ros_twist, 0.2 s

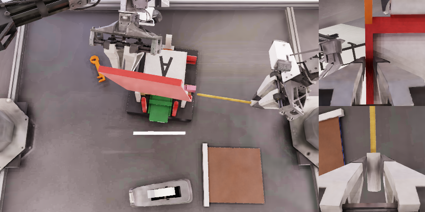R 59 -255 113, -20 61 -77, 93 -13 -35, 14. L 86 84 210, -80 10 -59, -26 -95 19, 8. Camera -161 14 798, 30 -2 -96, -1 -100 1

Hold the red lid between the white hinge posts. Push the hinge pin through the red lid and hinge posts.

right_twist: {linear: {x: 0.000, y: 0.000, z: 0.000}, angular: {x: 0.00, y: 0.00, z: 0.00}}
right_gripper: {position: 0.000}
left_twist: {linear: {x: 0.020, y: -0.011, z: -0.035}, angular: {x: 0.34, y: 0.08, z: 0.19}}
left_gripper: {position: 0.000}
